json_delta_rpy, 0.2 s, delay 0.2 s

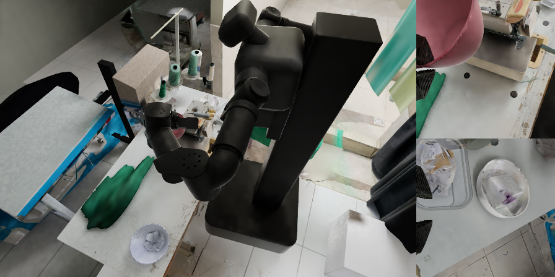R 83 -349 89, 60 -13 -79, -44 -88 -19, 29. L 316 202 345, 16 -31 -94, -22 91 -34, 4. Camera -22 780 1197, 16 -58 -80, -96 -26 0

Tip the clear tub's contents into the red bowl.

{"right": {"position": {"x": 8.1, "y": -1.1, "z": -8.8}, "rotation": {"roll": -0.1, "pitch": 0.2, "yaw": 1.0}, "grip": 0.26}, "left": {"position": {"x": 0.8, "y": 1.2, "z": 0.6}, "rotation": {"roll": -0.6, "pitch": -0.9, "yaw": 0.9}, "grip": 0.00}}
